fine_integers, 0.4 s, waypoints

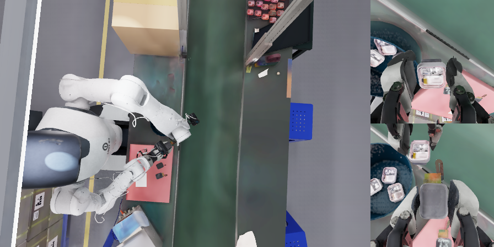R 386 5 145, 65 55 -53, 64 -77 -1, 37. L 451 92 110, 1 0 -100, 61 -79 1, 37. Camera 480 83 1281, 0 5 -100, 100 7 0
38603,470,14540,-23409,-8422,-12938,3685,45077,9218,11029,29704,10114,136,3704

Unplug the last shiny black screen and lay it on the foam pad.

35568,-14816,10996,-26073,-6565,-11199,0,36745,12260,10314,31150,4053,729,0
